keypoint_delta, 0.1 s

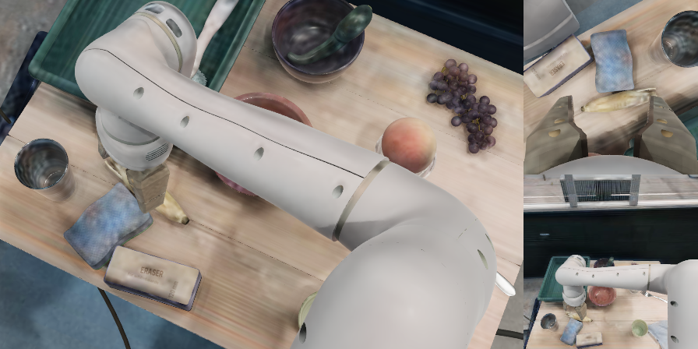R -176 961 318, -21 97 -16, -60 0 80, 85. Camera 1101, 0 95 32, 100 0 0

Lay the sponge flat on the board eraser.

R470506487511501508499500486
